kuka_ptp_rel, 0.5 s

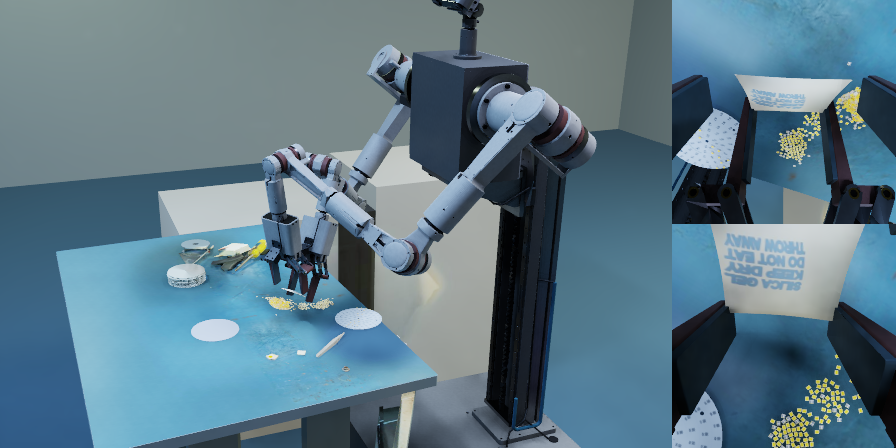R joints 129 -97 -129 -93 16 101 15, 433 21 69, 36 22 -90, 52 -85 0, 53. L joints -128 -100 143 -85 -38 113 -97, 462 43 101, -15 -9 -98, 53 -85 0, 78. Camera 945 1676 883, -32 -88 -34, -94 34 0

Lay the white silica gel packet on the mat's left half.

R: GRIP(45.7)
L: PTP_REL {A1 -0.15, A2 0.88, A3 1.17, A4 0.05, A5 -0.82, A6 -1.22, A7 -0.46}
